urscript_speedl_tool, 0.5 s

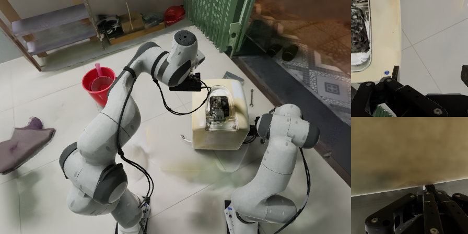R 395 1196 616, -86 42 30, 29 -9 95, 0. L 26 708 604, 0 97 26, -100 -1 5, 88. Camera 1218, -1 86 52, 100 2 0

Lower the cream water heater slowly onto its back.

speedl(in_tool([-0.008, 0.000, 0.001, 0.00, 0.00, 0.00]), a=5) # right
rq_move(254) # right
speedl(in_tool([-0.003, 0.039, -0.009, 0.00, 0.00, 0.00]), a=5) # left
rq_move(0) # left
